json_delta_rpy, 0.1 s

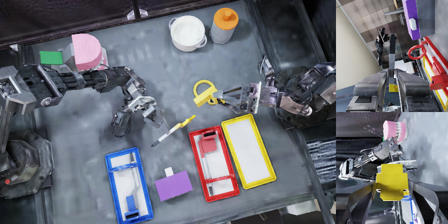R 23 -159 185, 41 88 -24, -10 -22 -97, 44. L -26 -4 124, -93 -37 6, 6 -31 -95, 8. Camera -159 20 887, 24 -5 -97, -23 -97 -1

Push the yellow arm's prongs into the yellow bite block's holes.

{"right": {"position": {"x": -0.3, "y": -2.8, "z": -5.8}, "rotation": {"roll": -0.2, "pitch": -0.8, "yaw": 0.4}, "grip": 0.00}, "left": {"rotation": {"roll": 0.0, "pitch": 0.1, "yaw": 0.1}, "grip": 0.00}}
